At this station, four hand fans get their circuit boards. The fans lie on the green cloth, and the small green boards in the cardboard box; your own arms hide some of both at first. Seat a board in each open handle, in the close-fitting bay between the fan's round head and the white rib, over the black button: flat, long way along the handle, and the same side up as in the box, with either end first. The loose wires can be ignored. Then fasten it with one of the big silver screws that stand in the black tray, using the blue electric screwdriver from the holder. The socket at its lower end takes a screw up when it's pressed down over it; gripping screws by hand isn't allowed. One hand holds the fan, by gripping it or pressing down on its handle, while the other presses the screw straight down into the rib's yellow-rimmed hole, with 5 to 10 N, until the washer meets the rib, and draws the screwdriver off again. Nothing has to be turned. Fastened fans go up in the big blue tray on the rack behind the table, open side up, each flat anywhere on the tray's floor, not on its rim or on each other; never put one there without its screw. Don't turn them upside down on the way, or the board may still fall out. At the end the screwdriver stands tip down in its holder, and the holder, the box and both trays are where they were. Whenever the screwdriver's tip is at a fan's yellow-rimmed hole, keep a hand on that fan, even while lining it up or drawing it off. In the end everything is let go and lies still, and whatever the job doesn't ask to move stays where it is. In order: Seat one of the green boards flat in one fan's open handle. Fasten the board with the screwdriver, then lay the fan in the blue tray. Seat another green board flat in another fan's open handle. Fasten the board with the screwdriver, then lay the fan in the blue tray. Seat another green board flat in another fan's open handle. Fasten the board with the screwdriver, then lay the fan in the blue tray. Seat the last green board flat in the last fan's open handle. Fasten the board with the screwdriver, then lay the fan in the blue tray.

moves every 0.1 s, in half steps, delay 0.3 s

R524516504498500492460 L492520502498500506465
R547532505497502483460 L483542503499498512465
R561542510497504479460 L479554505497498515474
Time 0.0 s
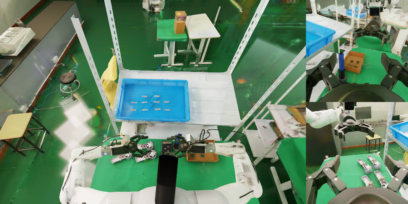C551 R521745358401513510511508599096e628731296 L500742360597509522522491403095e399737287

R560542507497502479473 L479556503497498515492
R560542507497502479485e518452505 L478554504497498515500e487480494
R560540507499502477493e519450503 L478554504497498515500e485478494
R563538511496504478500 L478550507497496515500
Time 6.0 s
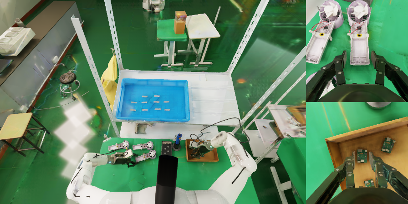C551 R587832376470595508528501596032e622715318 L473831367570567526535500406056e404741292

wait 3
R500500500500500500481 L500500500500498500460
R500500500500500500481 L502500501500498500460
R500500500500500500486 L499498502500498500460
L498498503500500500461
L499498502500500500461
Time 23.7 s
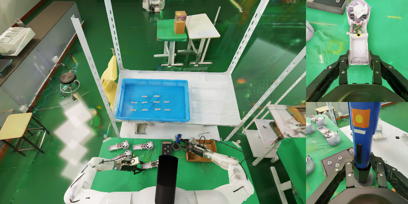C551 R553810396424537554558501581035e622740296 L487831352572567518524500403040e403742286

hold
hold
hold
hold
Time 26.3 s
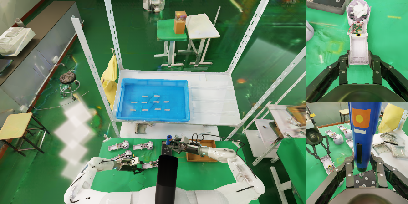C551 R530790382414537535538500593035e629729296 L487831352572567518524500403040e403742286

R498522499
R497522498
R497514501
R497512501
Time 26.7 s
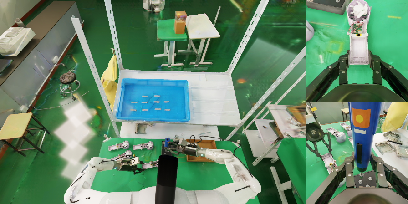C551 R528794380413537533536500593035e627732297 L487831352572567518524500403040e403742286

R498512499
R498514499
R497512501
R497506501
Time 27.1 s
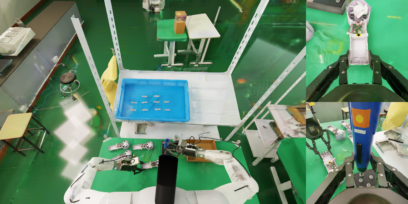C551 R527799380413537533535500593035e625735297 L487831352572567518524500403040e403742286

hold
hold
hold
hold
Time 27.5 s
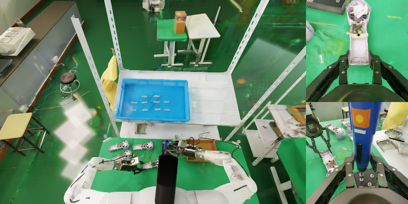C551 R527801379413537533535500594035e624736297 L487831352572567518524500403040e403742286

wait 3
R500510500
R501518498
R501518498
R500512500
R499512502
R498514499
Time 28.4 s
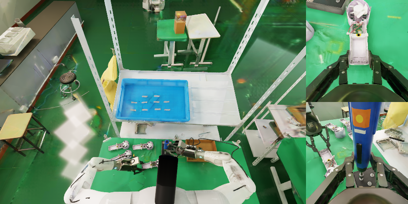C551 R527803379413537533536500593035e623737298 L487831352572567518524500403040e403742286

R498514499
R500512500
R500508500
hold
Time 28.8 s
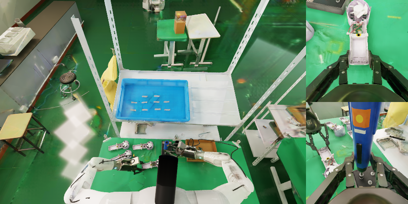C551 R527806379413537533536500593035e622739298 L487831352572567518524500403040e403742286

hold
hold
R500498500
R502496501
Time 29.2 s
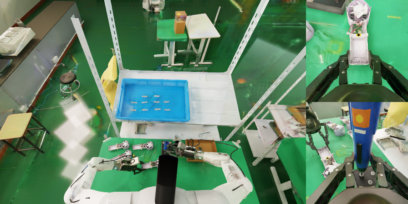C551 R527806380413537533536500593035e621740298 L487831352572567518524500403040e403742286

R502494501
R502494501
R500494500
R502496501
R502496501
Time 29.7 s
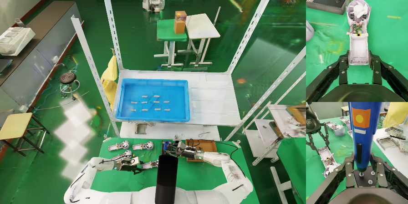C551 R527806379413537533536501593035e621740298 L487831352572567518524500403040e403742286

R502496501
R500492500
R500488500
R502480501
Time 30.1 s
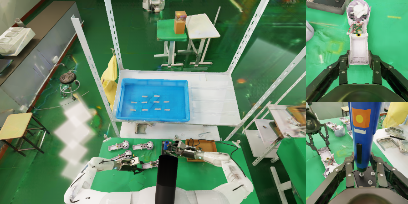C551 R527806379413537533536501593035e622739298 L487831352572567518524500403040e403742286

R502474501
R501480503
R502494501
hold
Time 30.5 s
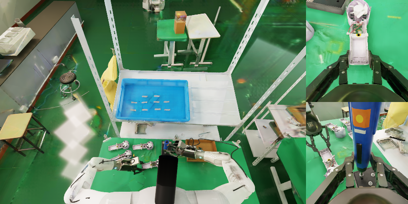C551 R527803379413537533536501593035e623738298 L487831352572567518524500403040e403742286

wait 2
R481470482500494500490
R460440466500492500490
R446448459502486501490
R449482458501482498490
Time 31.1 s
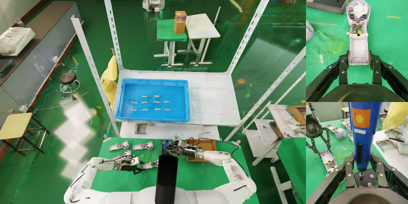C551 R526800379413537532535501594035e624736297 L487831352572567518524500403040e403742286

R447498454501480498490
R440492452502478501490
R440494452500478500490
R444494455500480500490
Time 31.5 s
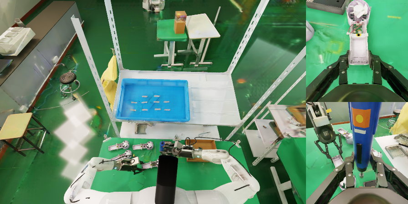C551 R517794371410537523526501597034e626733298 L487831352572567518524500403040e403742286

R465494474500488500490
R469500474499488502490
R466504475500488500490
R463504470500486500490
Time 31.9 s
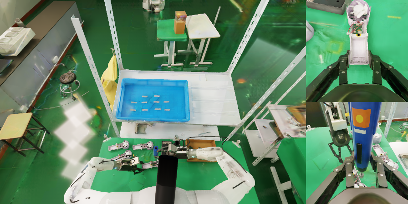C551 R506793362408537511512501599034e622734304 L487831352572567518524500403040e403742286

R477500484502492501490
R487508494
R493518496500498500490
R492520494
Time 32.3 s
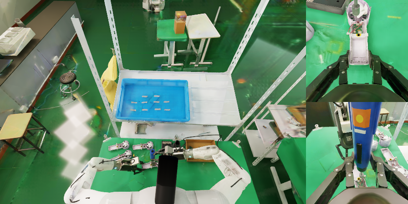C551 R500793357407537504504501600034e619735307 L487831352572567518524500403040e403742286

R492516494
R494514494499498502490
R495516497
R493512496
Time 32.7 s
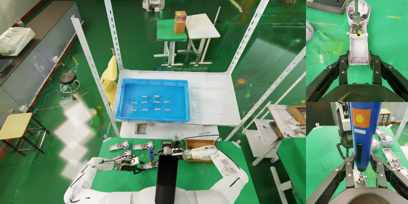C551 R499796356407537502503500600034e617737308 L487831352572567518524500403040e403742286

R492508494500498500490
R496504499
hold
hold
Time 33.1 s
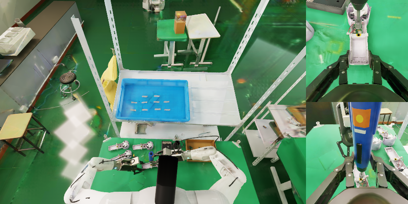C551 R498799355407537501502500600034e616739308 L487831352572567518524500403040e403742286

hold
hold
hold
hold
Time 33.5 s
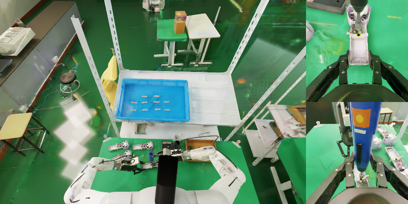C551 R498800355407537501501500600034e615739309 L487831352572567518524500403040e403742286

hold
R499510497
R501520496
R499518494
R499512497
R500510500
R500510500
R498506499
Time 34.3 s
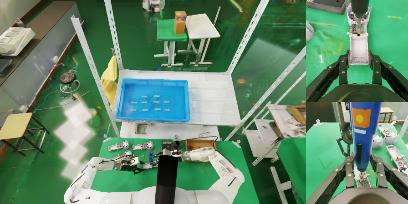C551 R498803355407537501501500600034e614740309 L487831352572567518524500403040e403742286

R498506499
R498508499
R500510500
R501512498
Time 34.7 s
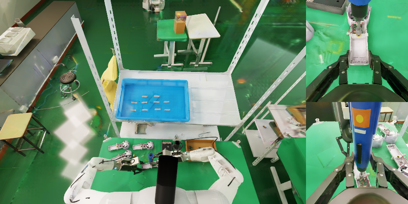C551 R498804355407538501501500600034e613741309 L487831352572567518524500403040e403742286

R501508498
R501504498
R501504498
R501504498
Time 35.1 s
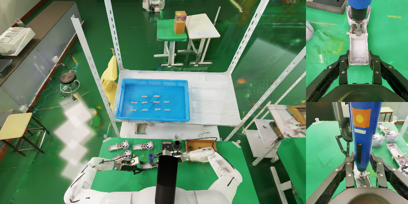C551 R498806355407537501501500600034e612742309 L487831352572567518524500403040e403742286

R501504498
R501504498
R501504498
R501504498
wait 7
R500492500
R500482500
R500464500
R501450503
R498458503 L496504502
R498480506 L497504501
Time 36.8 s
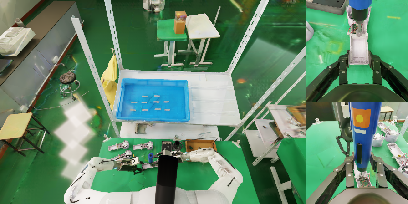C551 R498805354407538501501501600034e613742308 L487831352573566518524500403040e403742286

R498488506
R497488505
R497488505
R498488503
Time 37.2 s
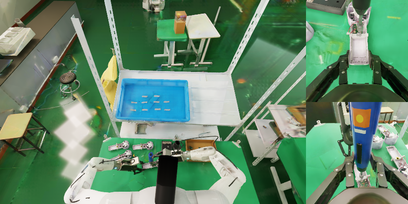C551 R498801354407538501501501600034e615739308 L487831352573566518524500403040e403743286

R498488503
R499492504
R499496502
hold
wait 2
